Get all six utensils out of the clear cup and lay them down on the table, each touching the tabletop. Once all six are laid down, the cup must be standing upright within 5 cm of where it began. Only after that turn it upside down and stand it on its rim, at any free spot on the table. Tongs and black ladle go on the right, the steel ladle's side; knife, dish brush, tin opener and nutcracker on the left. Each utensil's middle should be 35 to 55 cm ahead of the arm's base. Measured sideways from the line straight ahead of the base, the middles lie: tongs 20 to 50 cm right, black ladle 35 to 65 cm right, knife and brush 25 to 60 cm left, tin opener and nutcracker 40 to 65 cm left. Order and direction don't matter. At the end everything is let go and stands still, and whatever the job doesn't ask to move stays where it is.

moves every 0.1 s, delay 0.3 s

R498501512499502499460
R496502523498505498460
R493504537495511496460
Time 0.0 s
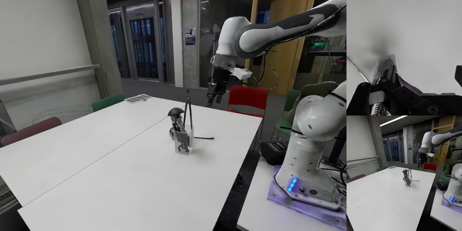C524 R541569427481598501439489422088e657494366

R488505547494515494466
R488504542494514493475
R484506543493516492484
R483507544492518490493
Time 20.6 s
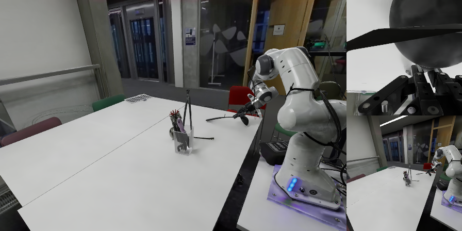C524 R616646558428566520472499404015e628527460

hold
R500501500500500499540
R500501500500500499540
R500501500500500499540
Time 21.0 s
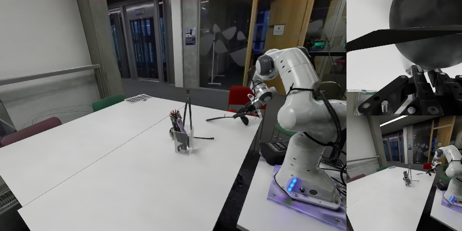C524 R616646558427566520473500404015e628527460

R500500500500500499531
R500500500500500500523
R500500500500500500514
R500500500500500500506
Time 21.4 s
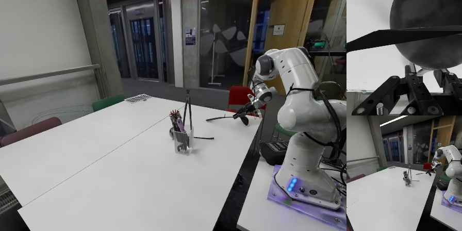C524 R616647558428566521473500404045e628527460

hold
hold
hold
hold
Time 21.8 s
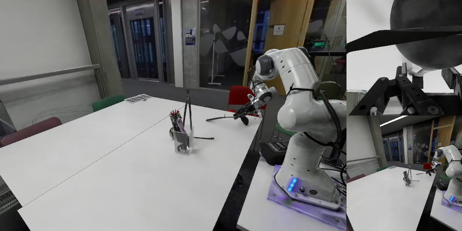C524 R616646559428566521473500404055e628526459

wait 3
R500490499
R499481498
R492463492500498499500
R486447484500496499500
R477435472500492498500
R471429461499489497500
R466429452499485497500
R475448457498489498500
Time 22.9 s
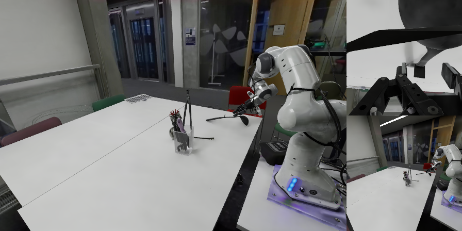C524 R613635559428566520477504403055e626520455

R475451454498488498500
R474453449499485498500
R469449445499482497500
R464445442500480496500
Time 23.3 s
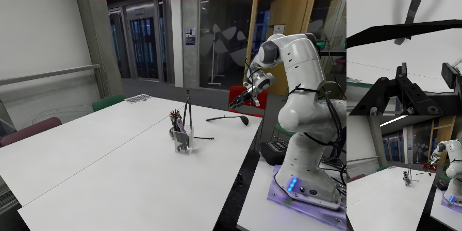C524 R603619552428569512491508401055e623509446

R461444441501479496500
R459446438501479496500
R459448437501480496500
R459452436501480496500
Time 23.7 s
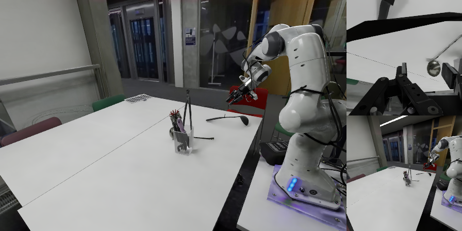C524 R592604541430572500511511401055e621501436

R459455435500480495500
R464462439500482495500
R469468444499485496500
R474473448499486496500
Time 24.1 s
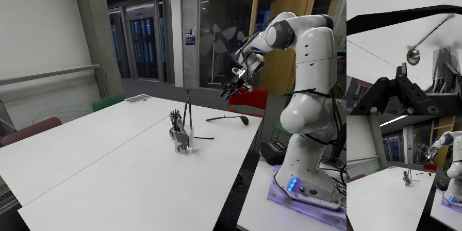C524 R579592529434574490530514406055e619495427

R487482459498491497500
R487484461498491497500
R484484459498490496500
R479482455498488496500
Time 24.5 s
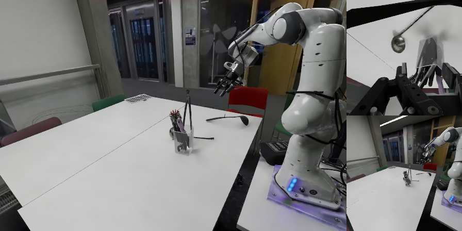C524 R567583518439577482546516413055e619491418

R484485462498491496500
R484485461499491496500
R483486458499491496500
R480486454499489495500
